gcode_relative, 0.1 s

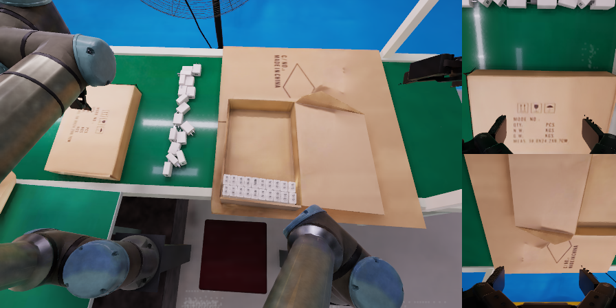R 377 -356 427, 48 2 -87, -1 100 2, 88. L 448 436 233, 0 17 -98, -100 1 0, 88. Camera 70 -6 778, 37 4 -93, 6 -100 -2

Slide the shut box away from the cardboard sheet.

M2
